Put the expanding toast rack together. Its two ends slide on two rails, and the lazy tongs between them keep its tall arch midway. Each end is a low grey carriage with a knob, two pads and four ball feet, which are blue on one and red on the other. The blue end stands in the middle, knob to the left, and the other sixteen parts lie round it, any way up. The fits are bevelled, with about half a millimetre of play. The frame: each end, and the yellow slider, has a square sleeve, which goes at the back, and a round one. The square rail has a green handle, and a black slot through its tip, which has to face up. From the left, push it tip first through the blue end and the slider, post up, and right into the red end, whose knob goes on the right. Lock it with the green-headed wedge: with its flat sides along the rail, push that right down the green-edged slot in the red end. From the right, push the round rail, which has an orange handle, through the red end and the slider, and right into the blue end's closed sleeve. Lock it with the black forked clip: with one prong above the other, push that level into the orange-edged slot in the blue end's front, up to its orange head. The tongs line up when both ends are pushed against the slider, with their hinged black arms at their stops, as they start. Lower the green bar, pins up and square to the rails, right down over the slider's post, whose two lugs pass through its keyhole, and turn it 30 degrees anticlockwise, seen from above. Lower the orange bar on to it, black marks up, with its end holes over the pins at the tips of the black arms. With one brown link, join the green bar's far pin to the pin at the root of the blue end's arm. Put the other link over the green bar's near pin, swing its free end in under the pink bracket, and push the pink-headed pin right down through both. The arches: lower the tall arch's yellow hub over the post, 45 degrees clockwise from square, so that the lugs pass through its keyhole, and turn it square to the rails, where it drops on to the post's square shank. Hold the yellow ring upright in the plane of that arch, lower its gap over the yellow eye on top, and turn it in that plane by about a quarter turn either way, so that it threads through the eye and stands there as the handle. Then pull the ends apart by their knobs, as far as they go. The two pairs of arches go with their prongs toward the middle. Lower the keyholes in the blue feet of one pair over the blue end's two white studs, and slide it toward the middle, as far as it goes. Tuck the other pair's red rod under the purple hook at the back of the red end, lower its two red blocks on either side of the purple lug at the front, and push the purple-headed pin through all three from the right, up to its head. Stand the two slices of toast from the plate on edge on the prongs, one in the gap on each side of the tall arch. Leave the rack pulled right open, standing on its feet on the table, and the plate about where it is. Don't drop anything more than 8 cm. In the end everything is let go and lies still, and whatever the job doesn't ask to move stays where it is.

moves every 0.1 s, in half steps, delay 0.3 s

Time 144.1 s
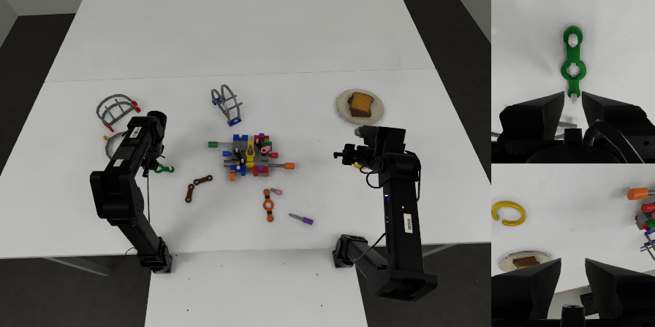C561 R576688364481575563403478497029 L410721371466594504488500401023

L492520504
L496512502
L498506502
L500502500500502500477
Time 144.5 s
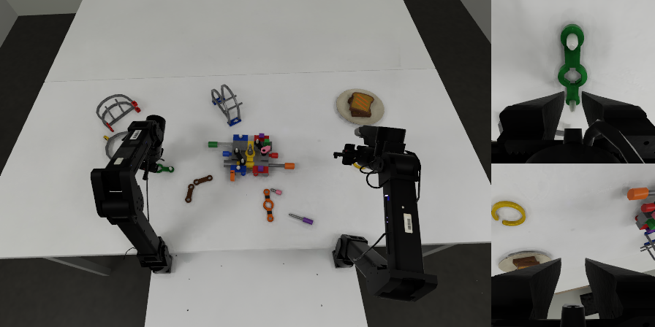C561 R576688364481575563403478497029 L409725372466594505488501401023

L500502500500502500477
L500502500498502500485
L500502498498502500485
L500502498500500500485
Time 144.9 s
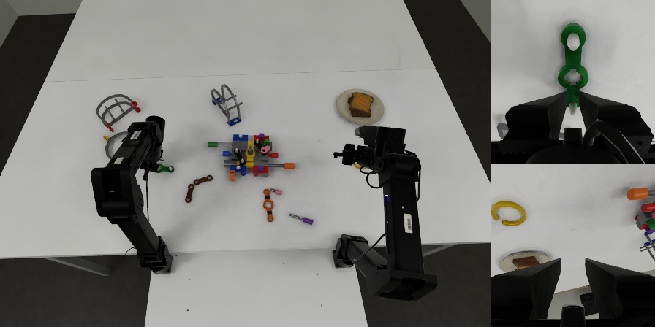C561 R576688364481575563403478497029 L408725372466594505488501401015

L500482500
L500462498
L498446500
L498444498
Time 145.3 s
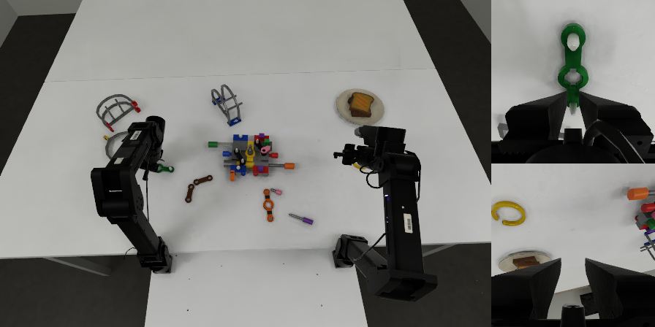C561 R576688364481575563403478497029 L409723372466594505488501401015

L500466496
L500486494
L500496496
L500494500
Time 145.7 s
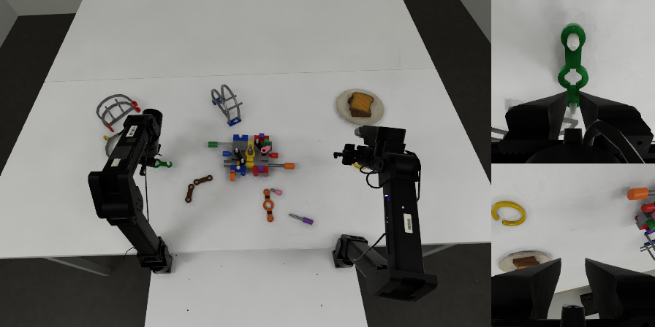C561 R576688364481575563403478497029 L408716373466594506488502401015

L500496500
L500496500
L500496502
L500496502
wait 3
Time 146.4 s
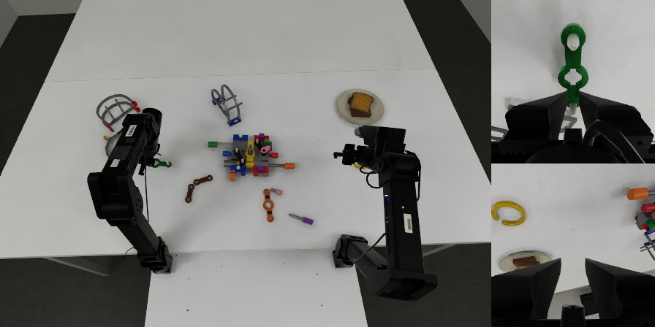C561 R576688364481575563403478497029 L408715372466594505488501401015

L517484513498512500490
L535468524498522500490
L547462528498528498490
L549462524496528498490
L551464520496530498490
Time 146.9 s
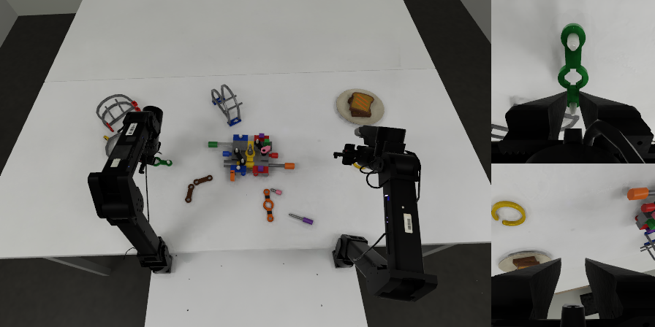C561 R576688364481575563403478497029 L413711376466594509479502402015

L553464519496530498490
L553464515496530498490
L553464513496532500490
L556464509496532500490
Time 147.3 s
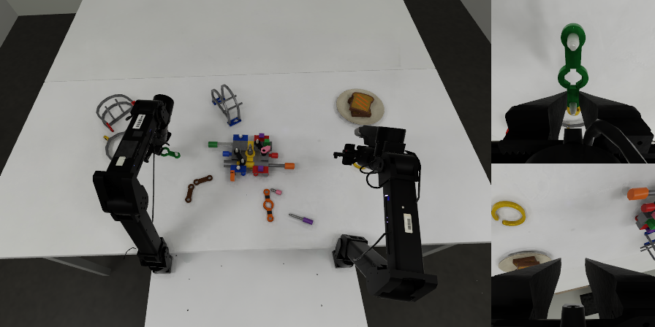C561 R576688364481575563403478497029 L423702380469594514461502408015

L558464507496532500490
L558466503496532500490
L558466501496532500490
L560472501496532500490
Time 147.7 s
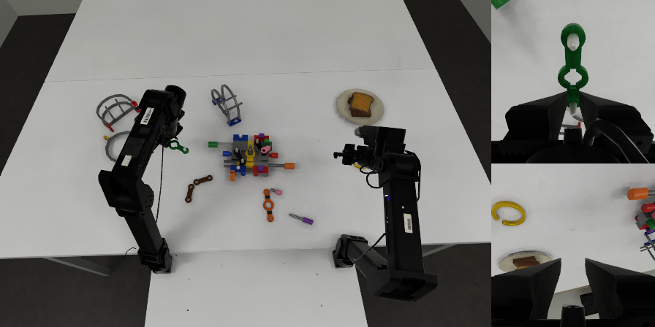C561 R576688364481575563403478497029 L432695382473594519446501416015

L564478501496534500490
L568488505496536500490
L570492509498536500490
L569502513498534500490
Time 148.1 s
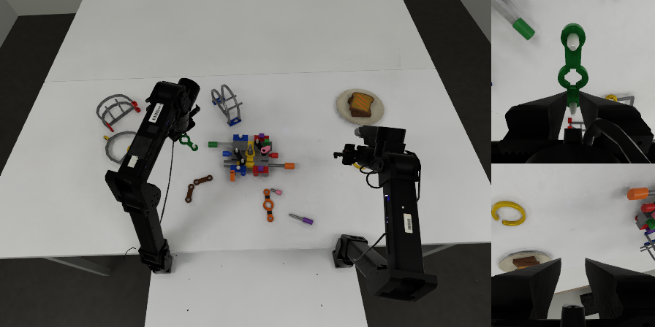C561 R576688364481575563403478497029 L444688383477594524429501429015

L569508515498534500490
L569516517498532500490
L569520519498532500490
L571522517500530500490
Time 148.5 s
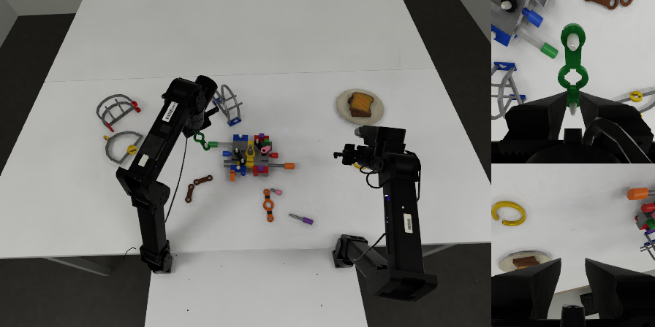C561 R576688364481575563403478497029 L459687385484594529414501449015

L573522518500530498490
L573522514500530498490
L572522511502530498490
L574522510502530500490
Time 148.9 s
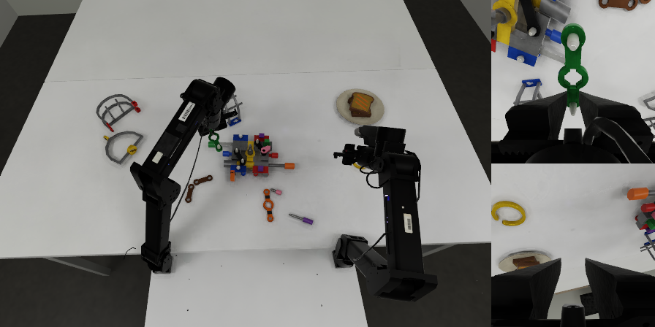C561 R576688364481575563403478497029 L473690388489595531406500466015

L576522510502530498490
L546518506500518498490
L540516504500516498490
L544514504502518500490
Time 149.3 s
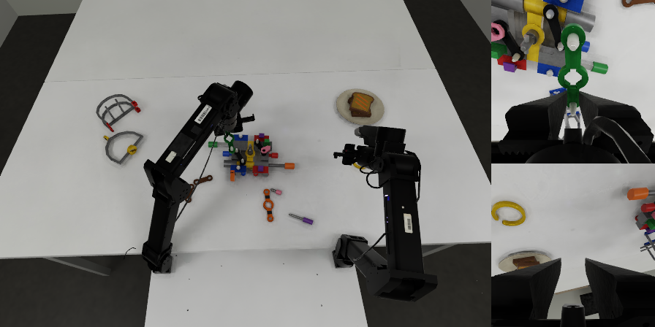C561 R576688364481575563403478497029 L484693388494594533402500483015

L548518502502518500490
L534514502500512500490
L524510505500510498490
L522512503500510498490
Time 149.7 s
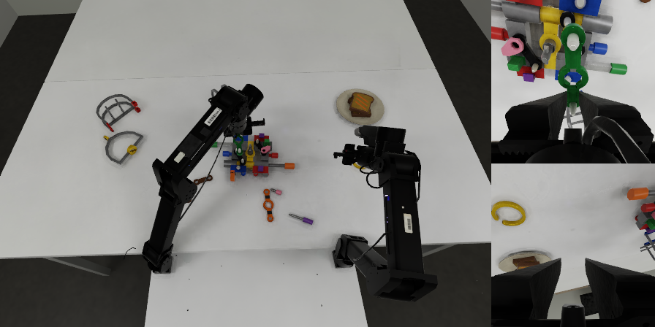C561 R576688364481575563403478497029 L492696388497594534400500493015

L526514501500510498490
L526512501500508498490
L522512503500508498490
L522512503500508498490
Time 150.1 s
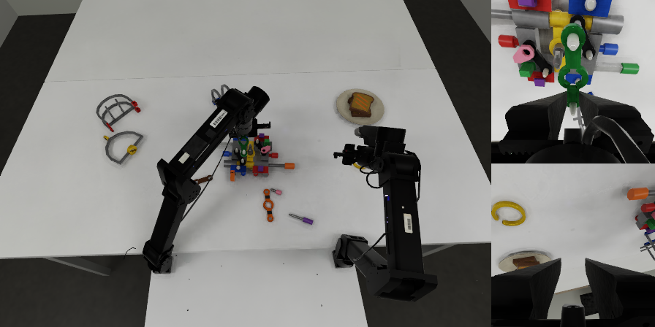C561 R576688364481575563403478497029 L495697388500594534400500498016

L522512503500508500490
L520512503500506500490
L512508503
L506506504
